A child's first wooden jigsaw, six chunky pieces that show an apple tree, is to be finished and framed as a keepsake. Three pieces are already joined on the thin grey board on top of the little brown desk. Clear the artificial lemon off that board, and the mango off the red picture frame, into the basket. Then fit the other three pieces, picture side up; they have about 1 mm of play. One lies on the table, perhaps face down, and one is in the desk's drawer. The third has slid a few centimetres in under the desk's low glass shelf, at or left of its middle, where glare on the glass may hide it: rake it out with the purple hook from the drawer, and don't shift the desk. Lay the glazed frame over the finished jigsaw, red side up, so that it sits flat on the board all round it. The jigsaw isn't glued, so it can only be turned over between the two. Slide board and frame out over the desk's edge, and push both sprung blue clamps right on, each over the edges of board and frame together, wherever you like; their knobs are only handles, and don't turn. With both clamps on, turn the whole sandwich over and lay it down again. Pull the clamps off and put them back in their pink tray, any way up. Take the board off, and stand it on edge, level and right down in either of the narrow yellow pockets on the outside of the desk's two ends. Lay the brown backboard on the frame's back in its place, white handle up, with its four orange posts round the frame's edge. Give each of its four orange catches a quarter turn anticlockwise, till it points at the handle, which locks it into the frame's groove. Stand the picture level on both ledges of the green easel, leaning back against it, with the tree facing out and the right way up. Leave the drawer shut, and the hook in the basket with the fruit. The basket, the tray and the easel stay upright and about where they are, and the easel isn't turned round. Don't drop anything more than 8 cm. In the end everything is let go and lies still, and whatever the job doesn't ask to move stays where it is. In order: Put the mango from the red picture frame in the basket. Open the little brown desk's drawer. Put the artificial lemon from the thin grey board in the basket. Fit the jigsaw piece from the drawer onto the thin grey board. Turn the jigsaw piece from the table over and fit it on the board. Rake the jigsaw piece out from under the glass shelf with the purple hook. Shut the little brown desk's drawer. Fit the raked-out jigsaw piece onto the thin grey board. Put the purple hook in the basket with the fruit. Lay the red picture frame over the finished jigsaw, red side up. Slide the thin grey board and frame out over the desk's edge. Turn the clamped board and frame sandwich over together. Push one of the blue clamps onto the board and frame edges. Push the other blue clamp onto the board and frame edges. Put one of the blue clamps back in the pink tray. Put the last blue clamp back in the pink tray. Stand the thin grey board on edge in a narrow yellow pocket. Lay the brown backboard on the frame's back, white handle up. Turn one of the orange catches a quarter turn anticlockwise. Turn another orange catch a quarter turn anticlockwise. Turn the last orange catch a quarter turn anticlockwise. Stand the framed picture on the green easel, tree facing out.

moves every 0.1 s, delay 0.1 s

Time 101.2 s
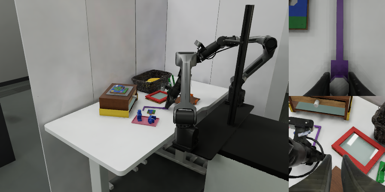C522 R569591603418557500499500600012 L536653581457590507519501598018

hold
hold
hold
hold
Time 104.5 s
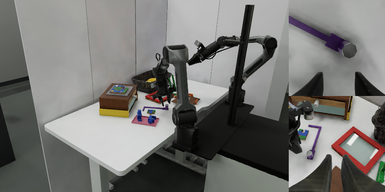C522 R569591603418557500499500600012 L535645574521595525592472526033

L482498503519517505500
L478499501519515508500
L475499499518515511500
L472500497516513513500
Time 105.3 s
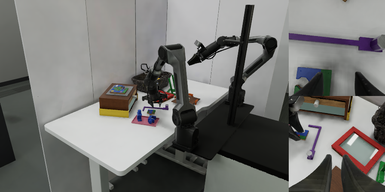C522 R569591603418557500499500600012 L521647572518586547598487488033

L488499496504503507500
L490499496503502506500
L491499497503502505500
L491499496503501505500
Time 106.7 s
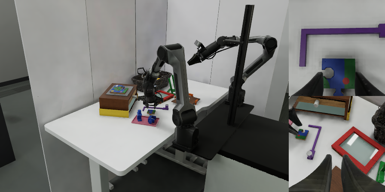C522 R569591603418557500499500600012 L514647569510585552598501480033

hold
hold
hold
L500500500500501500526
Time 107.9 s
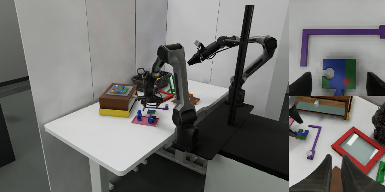C522 R569591603418557500499500600012 L514648569509585552598500482058

L503512515
L502510514
L501506511
L501506508
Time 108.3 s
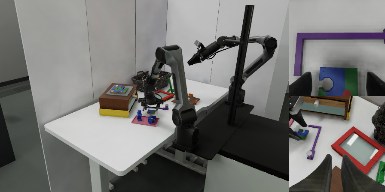C522 R569591603418557500499500600012 L514652572510585552598500481058

L501507505
L501508504
L501509504
L502509503
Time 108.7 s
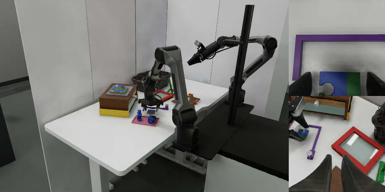C522 R569591603418557500499500600012 L514654573509585553598501482058

L502507502
L503504502
L503503501
L503503501
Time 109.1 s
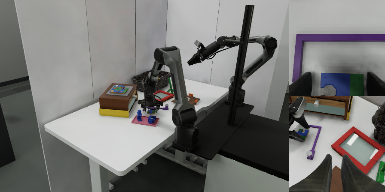C522 R569591603418557500499500600012 L514655574508584553598502482058

L503503501
L503503501
L502502501
hold
hold
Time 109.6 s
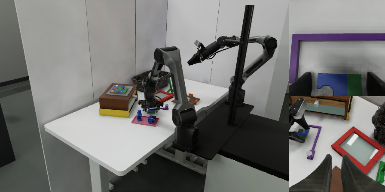C522 R569591603418557500499500600012 L514656574509585552598501481058

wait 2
L500497502
L500495503500501500500
L500495502
L500496501
L502497501
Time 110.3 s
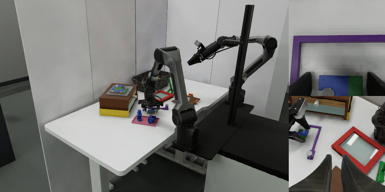C522 R569591603418557500499500600012 L514656574509585552598501481058

L502497501
L502497501
L501497501
L501497501
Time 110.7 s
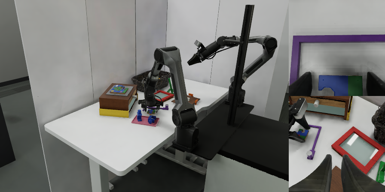C522 R569591603418557500499500600012 L514656574509585552598501481058

L501497501
hold
hold
hold
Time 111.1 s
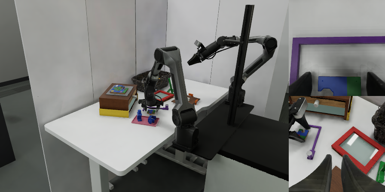C522 R569591603418557500499500600012 L515655574510585552598501480058

hold
L498501495
L497502491
L498502490
L498503488
L498504488
L498504488
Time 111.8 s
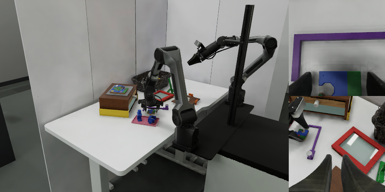C522 R569591603418557500499500600012 L514655573510585552598502479058

L498504488
L499503488
L499503488
L499503490
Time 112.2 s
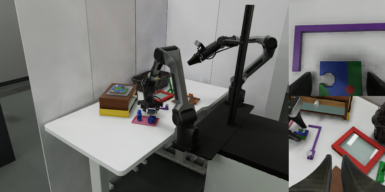C522 R569591603418557500499500600012 L513655570510585553598502479058

L500503493
L500503495
L500503495
L500503495
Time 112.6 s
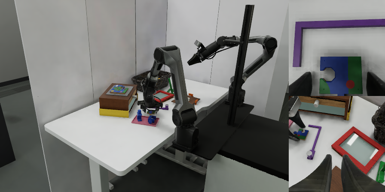C522 R569591603418557500499500600012 L513655569510585553598502479058

L501503495
L501502497
L500501498
hold
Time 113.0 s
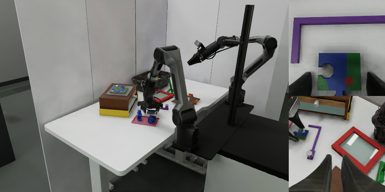C522 R569591603418557500499500600012 L513655568510585552598501480058

hold
hold
hold
R490511497498501495522 L501500500500500500479
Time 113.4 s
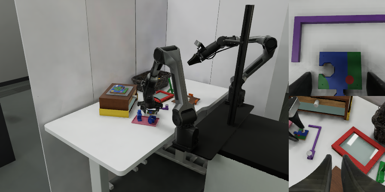C522 R569591603418557500499500600012 L513655568510585552598501480058

R481522494495502489522 L501500500500500499479
R479523494495503489512 L500500500500500500488
R478523494496504489500 L500488501500500500493
R476526492496504489500 L499476501500500500493
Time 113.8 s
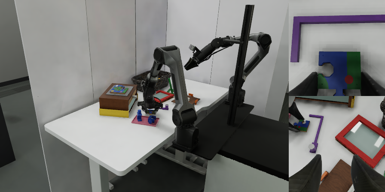C522 R564599601426567498501505600033 L513655568510585552598501480045

R475526491496504489500 L499468502500500500493
R475529489497504489500 L493466510502500500490
R475530486498505489500 L488466517503500499490
R476530485499505490500 L485467521504500499490
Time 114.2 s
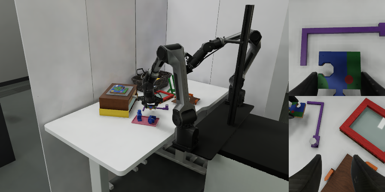C522 R557610598437578498506508599033 L513646569511584553598500479044

R477531484500505491500 L481468523504501499504
R479531483500504492500 L479470524503501499500
R479531483501504493500 L477471525503501499490
R481531481501503494500 L476474522
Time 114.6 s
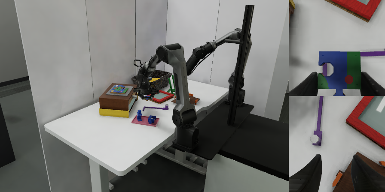C522 R550622593447585501512507599033 L507635577513581557598500478044

R482532480502503494500 L474475519501500500490
R483532479502503495500 L473475517501500500504
R485532479502503496500 L471476517
R486532478502502496500 L469477517499499500490
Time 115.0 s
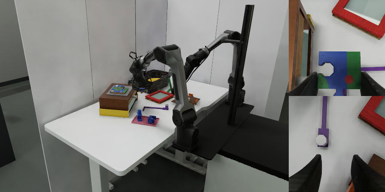C522 R545634586455589504515503599033 L500626584514579559597500477044

R487532478502502496500 L468479516
R490520485 L465486517496498501490
R494508493 L465492518496498501504
R496499498 L468497517495497501500
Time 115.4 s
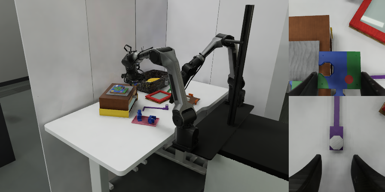C522 R542644580460591507517500598033 L490619590514580558597500477044

R497497499 L474499513496497501490
R498497500 L478503509496497501490
R498497500 L481506507497498501490
R498497500 L483507505498498501504
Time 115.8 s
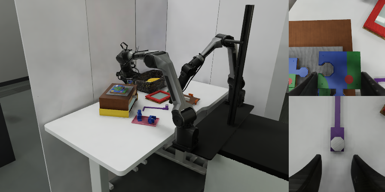C522 R542644580460591507518500598033 L482619594513583555598499478044

R498498499 L485507504498498501500
L486506504499497501490
L487505504499497501490
L487505504499497501490
